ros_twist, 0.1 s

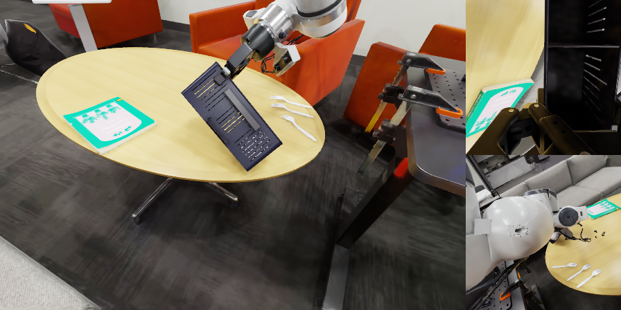R 616 162 183, 39 74 -54, -39 67 63, 60. Camera 358 622 453, 29 -65 -70, -90 -44 3

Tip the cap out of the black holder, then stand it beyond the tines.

twist: {linear: {x: -0.017, y: -0.029, z: -0.082}, angular: {x: -0.02, y: 0.02, z: 0.05}}
gripper: {position: 0.020}
